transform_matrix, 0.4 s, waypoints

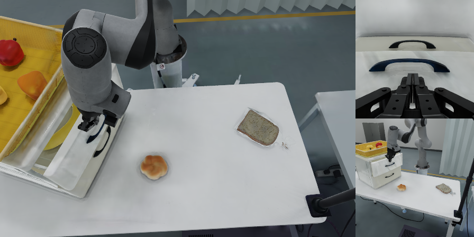R 568 -260 287, -16 -28 -95, 90 -44 -2, 1. Camera 939 -54 862, -50 5 -87, 16 99 -3
matrix: 0.413 0.896 -0.162 0.568 0.850 -0.443 -0.283 -0.260 -0.325 -0.020 -0.945 0.287; gripper: 0.001

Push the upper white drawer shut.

matrix: 0.402 0.903 -0.152 0.543 0.848 -0.430 -0.310 -0.298 -0.345 -0.005 -0.939 0.293; gripper: 0.000
